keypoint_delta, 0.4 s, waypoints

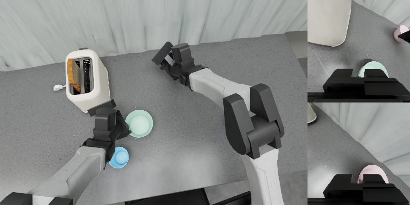R 86 695 393, -33 72 62, 65 -30 70, 3. L -110 698 129, 12 81 58, 91 -32 25, 3. Camera 732, 0 95 32, 100 0 0

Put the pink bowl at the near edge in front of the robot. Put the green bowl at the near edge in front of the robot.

R501471495504500503498503497 L489470495496503499505500501
